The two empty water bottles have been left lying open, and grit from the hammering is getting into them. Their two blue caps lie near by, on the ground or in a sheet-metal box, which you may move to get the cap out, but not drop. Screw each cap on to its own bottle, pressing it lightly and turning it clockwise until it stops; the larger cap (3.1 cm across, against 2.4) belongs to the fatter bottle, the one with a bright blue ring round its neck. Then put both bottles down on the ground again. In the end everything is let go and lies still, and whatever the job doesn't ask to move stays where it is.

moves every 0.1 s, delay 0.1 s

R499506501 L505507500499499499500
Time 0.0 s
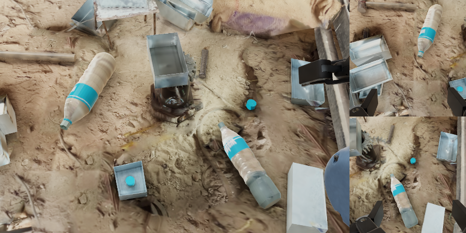C555 R573608345497586550600501505087 L418614341499589545600499504088

R497512503499499500500 L511514500499497499500
R493530507497498499500 L526532500497493497486
R490542511496497498500 L537544501496490496486
R487558514493495497500 L549556501493485493476
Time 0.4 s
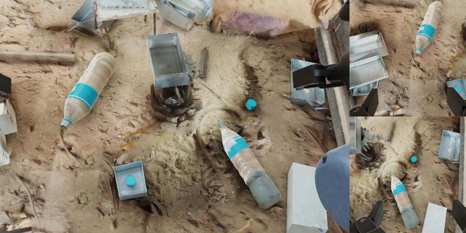C555 R572614346496587549600500507087 L423622341499590543599496510080

R485563517491493496500 L552558501492481492489
R483569518487490495500 L554560500490476490481
R482569518485489494500 L553559500489473490491
R482568518483487495500 L553558500488470491482
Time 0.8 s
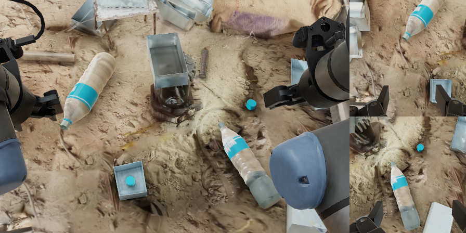C555 R567634351497592540599497514087 L440640342499594535595489530062

R482568518482487495500 L553558500487468491490
R483568517482487496500 L553558499487467493486
R484568517483488496500 L553558498486466493500
R485567516486489498500 L552561497487467496500
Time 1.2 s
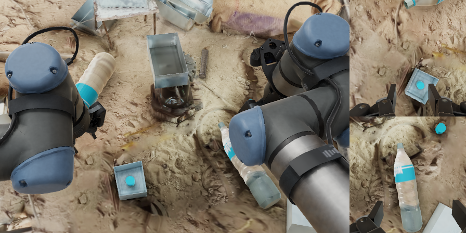C555 R560662358499599516594496533087 L461663342500598517570488570041

R486568515489491499500 L550563497488468497500
R491563510492493500500 L541565497490475499500
R494558506494495500500 L532564498492480499500
R498541502496497500500 L517549499495489499500
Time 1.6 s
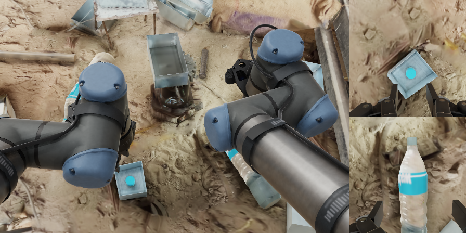C555 R556685363500600502590499543087 L478686341500600503540497592039

R499529500 L508535499498494499500
R501512499 L501515500
R501506499 L500507500
hold
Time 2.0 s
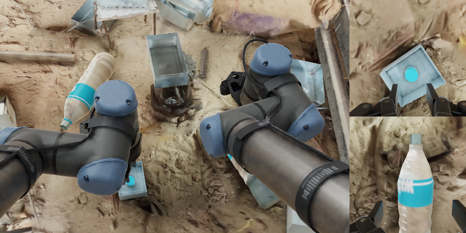C555 R555695363500600500589500545087 L481697341500600500533500595039

hold
R500506500 L500505501
R500511499 L500510501
R500524499 L501522501
R500533499500501500500 L501530501
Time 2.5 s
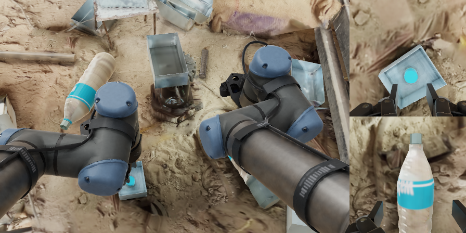C555 R555697363500600500589500545087 L481699341500600500533500595039

R500536499 L501532500
R500531499 L500528499
R500523500 L500521499
R500518500 L500517499
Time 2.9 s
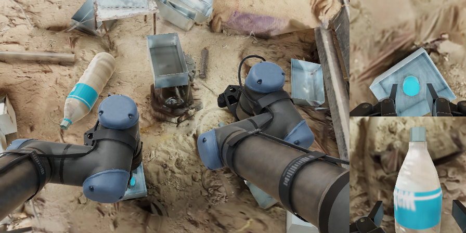C555 R555708363500600500590500544087 L481710341500600500532500595039

R500511500 L501511500
R500508499 L500508499
R500503500500500500460 L500503500500500500461
R500501499500500500460 L500501499500500500461
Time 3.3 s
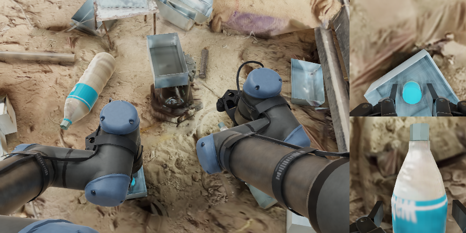C555 R555712363500600500590500544087 L481714341500600500532500595038

R500500500500500500460 L500500500500500500463
R500500500500500500460 L500500500500500500476
R500500500500500500460 L500500500500500500476
R500500500500500500460 L500500500500500500476
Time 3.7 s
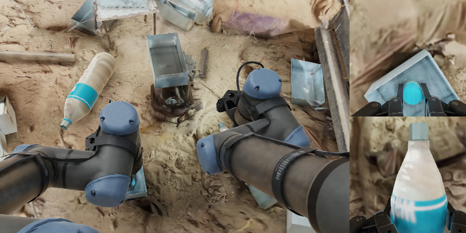C555 R555713363500600500590500544061 L481714341500600500532500595024

R500495500500500500460 L500491500
R500490500 L500483500
R498477499501498501490 L503459502498500496490
R496468499502496502490 L505444503496500492490
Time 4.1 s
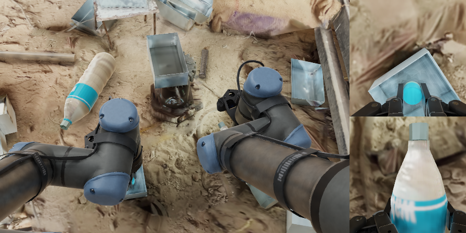C555 R555711363500600500590500545061 L481710341501600499532500595024

R484459490505488505490 L513430510490500478490
R474456483508482508490 L520430514485500468490
R464458474512474511490 L526432520480499458490
R462462474515470512490 L527435520480500457490
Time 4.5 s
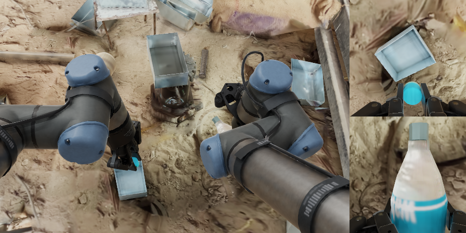C555 R549697359492600506581503558061 L486687344529595486533504594024

R459465471517469511490 L528438522479500457490
R459464471518471510490 L529437523480500458490
R463467473514478507490 L529448519483499465490
R469470477510484505490 L528459514487499472490
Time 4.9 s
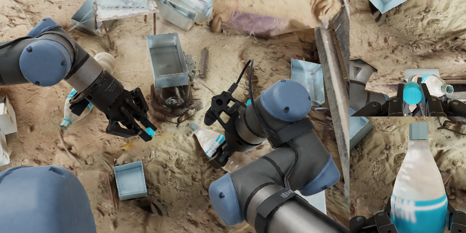C555 R535684348474595520555497584061 L497664352572560466536509593024

R479479485505492502490 L523482504493500485490
R486486489504495501490 L518496499497500493490
R494494496 L509505496
R497497498 L504502498
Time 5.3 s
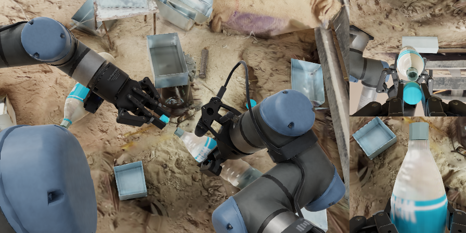C555 R528676343469592523545492589061 L504657353582542462538510592024

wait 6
L502503498
L503506496500500499490
L503506497
L504505497
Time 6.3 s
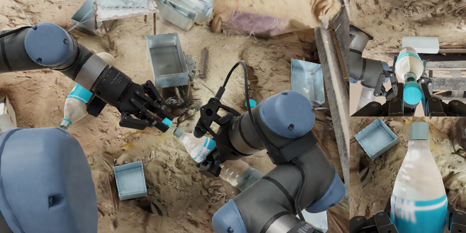C555 R527676343469592524545492589061 L506658352583541462538510592024

L506504497
L508505496
L508504497
L508504497
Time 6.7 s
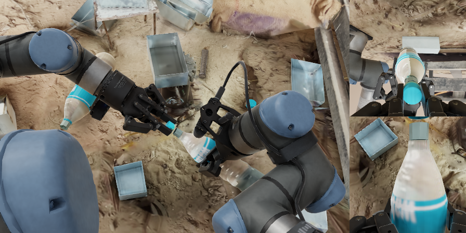C555 R527676343469592524545492589061 L507660351583541462538510592024

L508504496
L506503497
L504503498
L502501499
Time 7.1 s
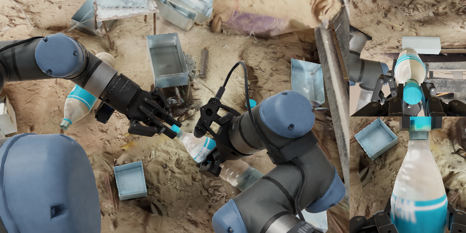C555 R528676343469592524545492589061 L510661350583541462538510592024

hold
hold
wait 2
L500500500510505494490
L501501500521510489490
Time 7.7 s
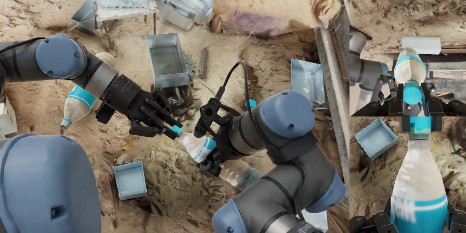C555 R528676343469592524545492589061 L511661350583541462538509592024

L501501500529514486490
L501502500529514487490
L500501500529514487490
L500500500529515486490
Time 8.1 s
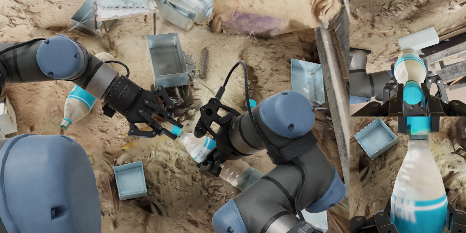C555 R528676343469592524545492589061 L511662350583541462551472582024

L500500500528515486490
L500500500528515486490
L501501500529514486490
L501501500529514486490
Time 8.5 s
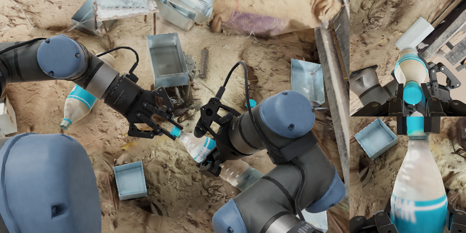C555 R528676343469592524545492589061 L511662349583541461556438555024

L502501500529514486490
L502500500529514487490
L502501500529514487490
L502501501529514486490
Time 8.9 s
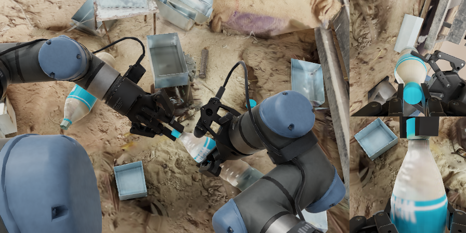C555 R528676343469592524545492589061 L512662349583541462550415518024

L502500501529514486490
L502500501529514486490
L501500501529514486490
L501500500529514486490
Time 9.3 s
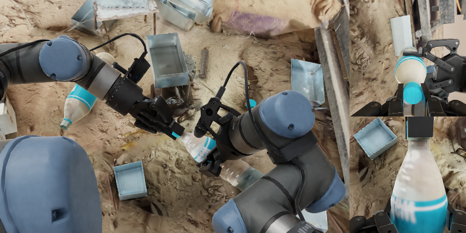C555 R528676343469592524545492589061 L512662349583541462535409478024

L501499500528514486490
L501500500528514486490
L500500500500500500490
L500500500500500500490
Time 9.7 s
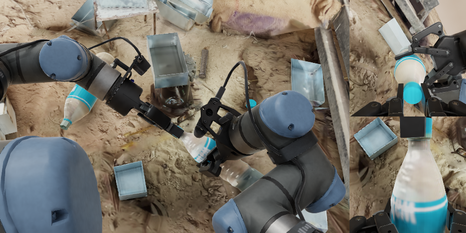C555 R528676343469592524545492589061 L512662349583541462515418444024

L499500500496498502490
L498499500508504496490
L497499500
L498499500
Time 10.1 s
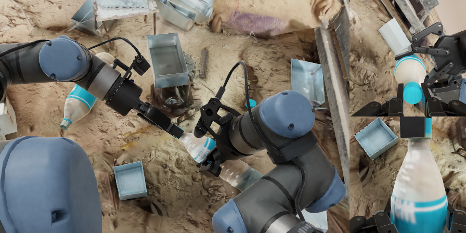C555 R528676343469592524545492589061 L512662349583541462516417446024

L499500500499500501490
L501501500498499501490
L502501499500500500490
L503502499503501498490
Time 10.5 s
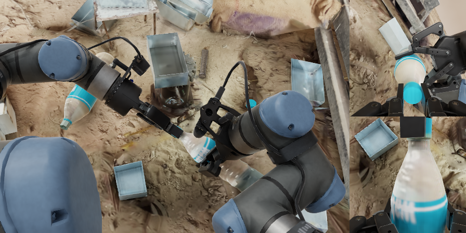C555 R527676343469592524545492589061 L512662349583541462517417447024

L502501499515508493490
L502501499524513489490
L501500499532517485490
L500500500500500500490
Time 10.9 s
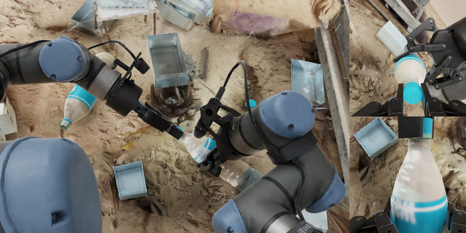C555 R528676343469592524545492589061 L512662349583541462503429430024

L500500500500500500490
L499500501495497503490
L498500500509505496490
L498499500
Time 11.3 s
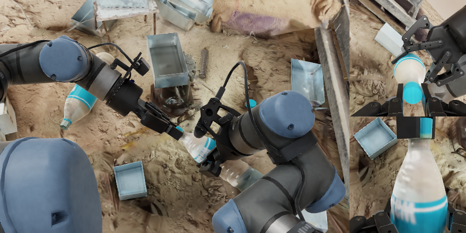C555 R528676343469592524545492589061 L512662349583541462500432427024

L498499500
hold
L499500501499499500490
L501501500498499501490
L502502500500500500490
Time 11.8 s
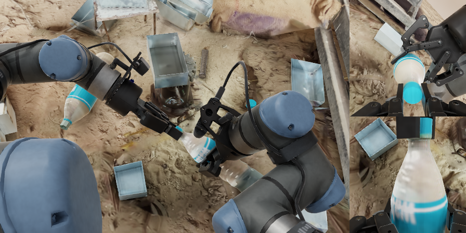C555 R527676343469592524545492589061 L512662349583541462500432427024

L502502499503501499490
L502502499515507493490
L501501499524512488490
L501500499532517484490
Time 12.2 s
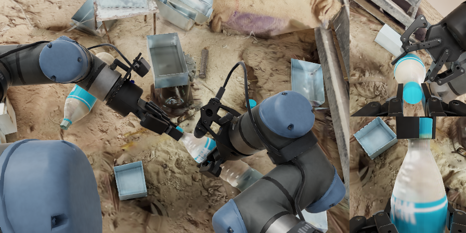C555 R528676343469592524545492589061 L512663349583541462494439421025

L500500500500500500490
L500500500500500500490
L499500500495498502490
L498499500509505495490
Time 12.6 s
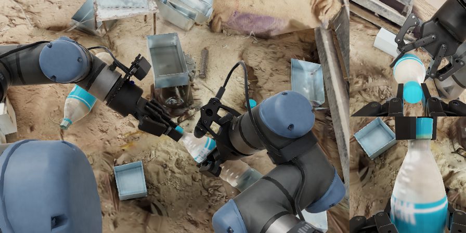C555 R528676343469592524545492589061 L512662349583541462487449415024

L498499501
L498500501
L499500501499499501490
L500501500
L502502500500500500490
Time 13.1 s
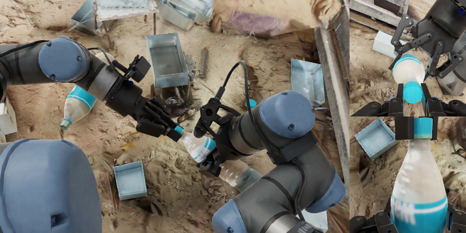C555 R527676343469592524545492589061 L512662348583541462484452414024

L502502499503502499490
L502502499514507493490
L501501499524512489490
L501500499532516485490
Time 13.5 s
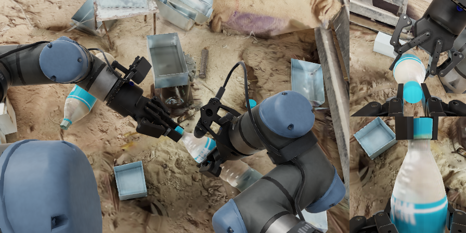C555 R528676343469592524545492589061 L512663349583541462479461410024

L500500500500500500490
L500500500500500500490
L499500500495498502490
L498500501509504496490
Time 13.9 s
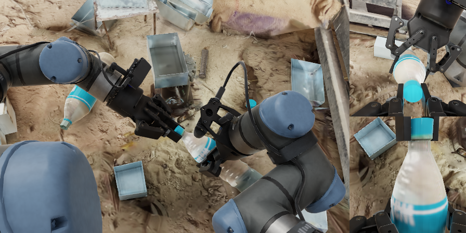C555 R528676343469592524545492589060 L512663348583541463472473408024

hold
hold
L498499501
L497499501
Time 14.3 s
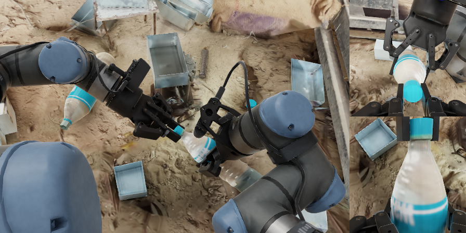C555 R527676343469592524545492589060 L512662349583541463470477407024

L497499501
L498499501
L498499501
R502501499 L498499501
R502501499 L498499501
R502501499 L499500501
R502502499 L499500501
R502502499
R502502500 L499500501500500500525
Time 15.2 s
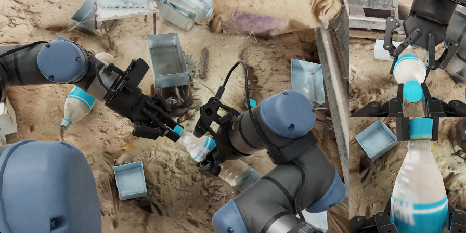C555 R527675343468592524544492589060 L512662349583541463470477407024

R502502500 L500500501500500500525
R502502500 L494497504500500500525
R501502499 L488494506500500500516
R507508504498503499490 L471491515506503501511
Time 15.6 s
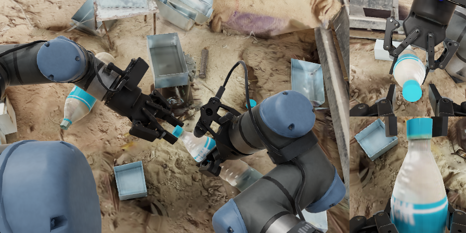C555 R527676343469592524545492589060 L511662349583541463470477407047

R513514508496505499490 L459490522512505503508
R526526519491513497490 L447496535523511505517
R534533527487519495490 L443504539530515507510
R543539533482530490490 L444512543536521508516
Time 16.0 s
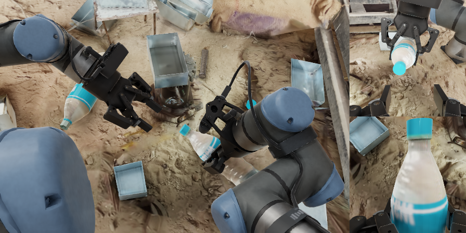C555 R532680345472593521550495587060 L498659356580549464465488407057

R546539534481535488490 L446514541537523510507
R546541533483535487490 L451515540535527511513
R544545532486531487490 L453515538534529512506
R529543521491520491490 L455516537532532513512
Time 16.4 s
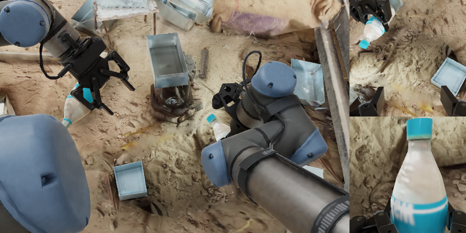C555 R550697359493600506582502557060 L476664372560575472436524427076

R515538511495511495490 L456517536531533514506
R503527502499503499490 L459516534526533514508
R501520501 L462515531521531514500
R500511500 L473512522514522511500
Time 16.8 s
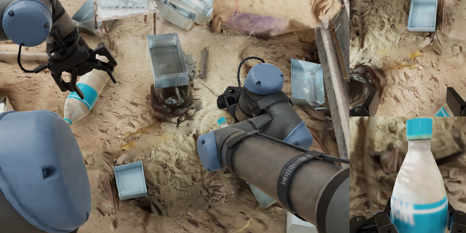C555 R555709363500600500590500545061 L461670385536592484409530470086

R500508500 L482509516509515508500
R500504499 L493505507503506503500
R500502500 L497502503501503501500
L500500500
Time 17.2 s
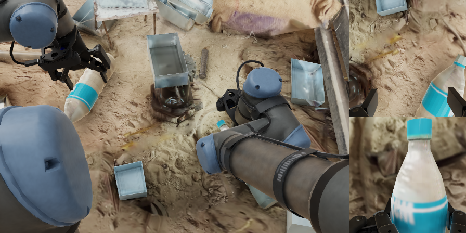C555 R555712363500600500590500544060 L454672390524596488403523490087

hold
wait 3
R500500500500500500528 L498502502
R500499500500500500528 L495505504501502501500
R500499500500500500528 L488511510503506503500
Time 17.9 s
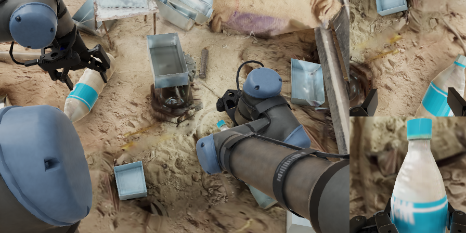C555 R555712363500600500590500544063 L454673390525596488403523490087

R500499500500500500522 L482515514505510505500
R500490500500500500508 L477519518507517509500
R500482500 L474520520509522512500
R500464502 L474524521509524513500
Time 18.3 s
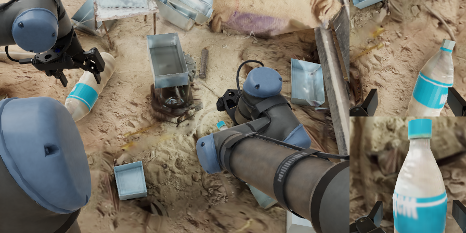C555 R555711363500600500590500544088 L449676394518598492402518502087

R500454502 L475526520508522512500
R509458523500495500481 L484526513504515508500
R518474543500490500481 L491523507502509505500
R527489565500485500467 L498518501500503502500
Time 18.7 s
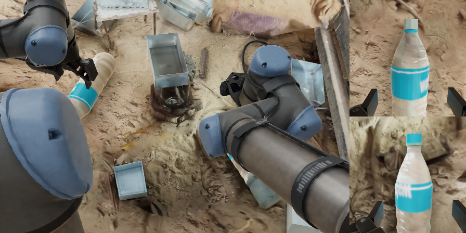C555 R557696367500600500588500547080 L440685401501600499405501530087

R529494570500483500483 L499515500
R531496574500482500483 L501509499
R531497574500482500495 L501505500
R525503558500486500500
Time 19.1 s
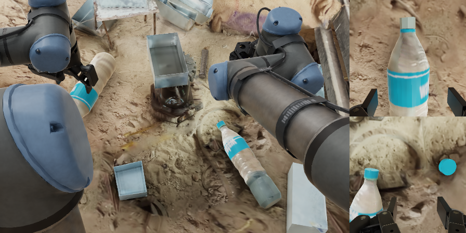C555 R567693393500600500576500565053 L439690401500600500405500532087

R519510543499490500500
R509517519499495500500
R504518509
R500513499
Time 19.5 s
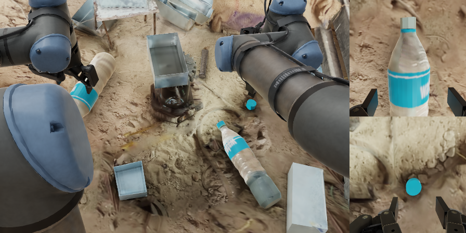C555 R573696408500600500568500573051 L439690401500600500405500532087

R500507499
R500502499
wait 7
R500505500 L500506500
R500510500 L500512500
